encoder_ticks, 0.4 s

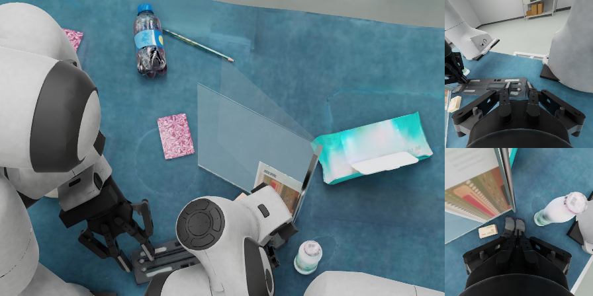R joints -9 -57 106 -171 75 133 27, 170 -84 30, 18 -30 -94, -81 -59 3, 1. L joints -31 11 25 -167 -47 122 155, 123 136 34, -61 -51 -60, -45 85 -26, 36. Camera -113 -34 1219, 35 3 -93, 8 -100 0
1947,1399,3252,107,2898,3557,2350,1,1700,2175,2331,150,1514,3433,3817,36

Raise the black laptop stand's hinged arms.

1939,1393,3273,115,2914,3555,2358,0,1693,2108,2340,136,1553,3420,3755,36
